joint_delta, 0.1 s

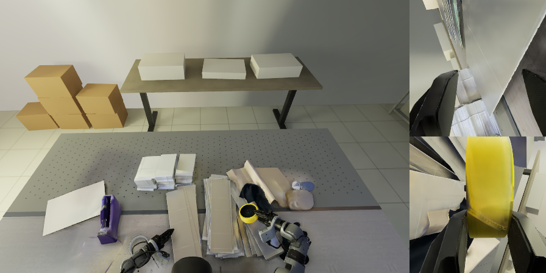R joints -23 -64 -14 36 -1 -72 66, 302 -265 141, 61 61 -51, 37 35 86, 28. L joints 7 53 2 -12 58 -41 -4, 270 133 36, 66 -68 -33, -9 36 -93, 51. Camera -47 -27 1015, 70 -1 -72, -3 -100 -1

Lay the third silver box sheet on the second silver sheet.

R500500500500500500500484 L481476474478512525469501
